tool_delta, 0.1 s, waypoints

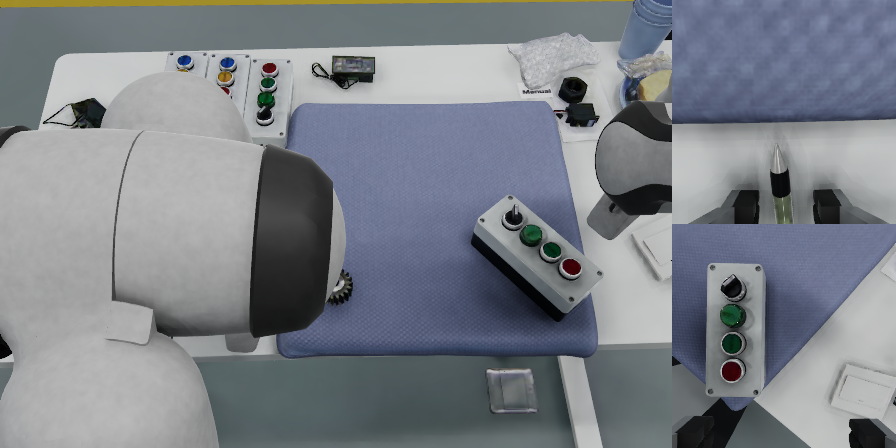R 365 679 438, 0 100 0, 76 0 65, 77. L -135 887 411, -17 99 -1, 2 -1 -100, 30. Camera 901, 0 86 52, 100 0 0

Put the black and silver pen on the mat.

R500500500500499500501 L500501499500502499499
